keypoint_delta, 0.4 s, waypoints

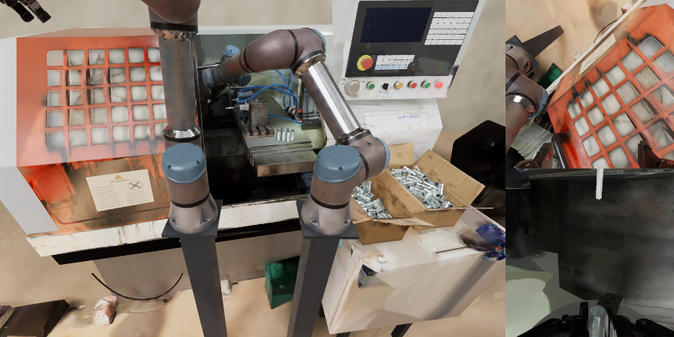R -230 423 1337, -45 85 27, 18 38 -91, 19. L -523 19 692, 27 87 41, -84 0 55, 88. Camera 732, 0 55 84, 100 0 0

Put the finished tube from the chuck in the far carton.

R542483500505507484498493518 L500500500500500500500500500
